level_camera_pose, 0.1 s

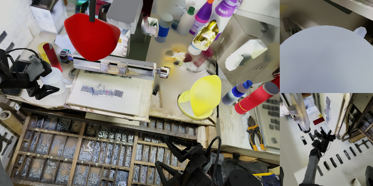R 126 473 93, -60 36 71, -5 87 -48, 97. L -261 654 390, 66 63 42, 52 3 -85, 79. Camera 732, 12 87 48, 99 -13 0
R532618273440536571495587452097 L435664347566563542552503415079

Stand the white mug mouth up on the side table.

R532621274440537571494586450098 L431658347562562548561501421068
